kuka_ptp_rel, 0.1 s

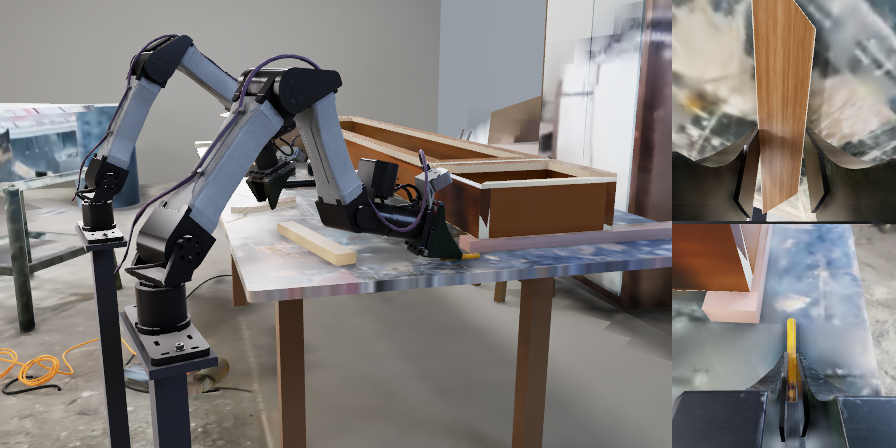R joints 20 134 67 52 31 8, 554 -200 18, 95 -20 -22, -21 -98 1, 7. L joints 11 118 82 -33 -4 -8, 422 400 19, 33 13 -93, 35 -94 -1, 37. Camera -151 -1103 331, 44 87 -23, 89 -46 -1

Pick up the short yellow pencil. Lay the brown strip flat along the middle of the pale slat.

R: PTP_REL {A1 -0.08, A2 -3.72, A3 -0.57, A4 -5.58, A5 -2.37, A6 -0.15}
R: GRIP(0.0)
L: PTP_REL {A1 -1.40, A2 -1.24, A3 1.58, A4 -2.22, A5 0.73, A6 1.58}
L: GRIP(0.0)
